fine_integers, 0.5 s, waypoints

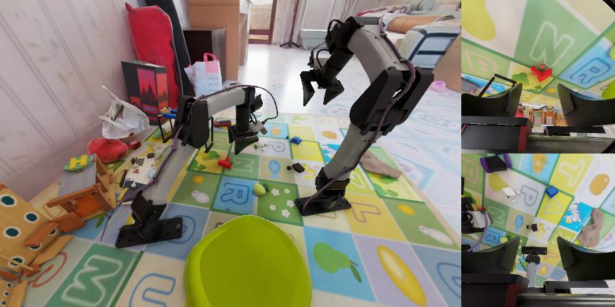R 278 -347 294, 45 3 -89, 1 -100 -3, 87. L 293 -25 100, 3 -4 -100, -99 -10 -3, 84. Camera -300 100 550, 76 -14 -63, -17 -98 0
27839,-34724,29441,-30233,-87,-7246,8660,29300,-2503,9964,23244,-21037,733,8396

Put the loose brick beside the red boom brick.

27846,-34713,29456,-30228,-93,-7252,8674,28776,-1796,10697,23302,-21093,433,8700
